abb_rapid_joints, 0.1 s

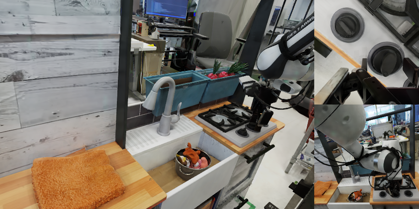R joints -32 74 1 -69 -2 142 106, 607 -363 141, -1 1 -100, 70 -71 -1, 60. Camera 314 394 519, 69 -57 -44, -58 -80 13
MoveAbsJ [-32.1,73.9,1.2,-68.5,-2.3,142.2,105.6], vmax, fine, tool0;
g_MoveTo 60.0;

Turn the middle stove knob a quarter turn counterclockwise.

MoveAbsJ [-31.9,74.1,1.0,-68.7,-2.5,143.2,105.8], vmax, fine, tool0;
g_MoveTo 60.7;
